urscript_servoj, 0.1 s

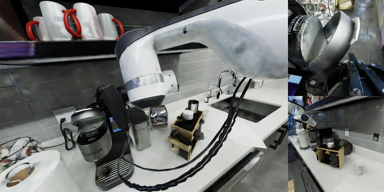R joints 42 19 13 -85 101 176 -19, 560 628 409, 49 84 -23, 11 20 97, 0. Camera 147 519 550, 90 -26 -34, -31 -94 -11
servoj([0.7373, 0.3392, 0.2191, -1.4808, 1.7565, 3.0739, -0.3280])
rq_move(255)

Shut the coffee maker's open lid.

servoj([0.7488, 0.3093, 0.2342, -1.5409, 1.7985, 3.0930, -0.3566])
rq_move(254)
